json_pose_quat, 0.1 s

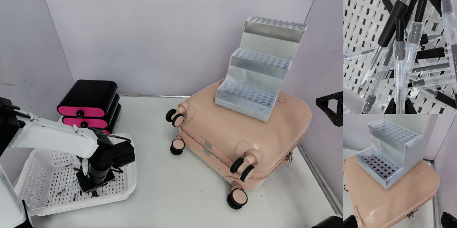R 190 -358 428, 88 17 -44, 21 -98 4, 91. L 182 277 40, 13 39 -91, 63 -74 -22, 8. Camera -176 8 685, 76 1 -65, 3 -100 2
{"right": {"position": [0.190, -0.358, 0.428], "rotation": [0.040, -0.844, -0.102, -0.526], "gripper": 0.091}, "left": {"position": [0.182, 0.277, 0.040], "rotation": [0.165, -0.925, -0.319, -0.126], "gripper": 0.008}}

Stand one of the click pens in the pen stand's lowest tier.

{"left": {"position": [0.184, 0.270, 0.039], "rotation": [0.147, -0.924, -0.330, -0.128], "gripper": 0.000}}
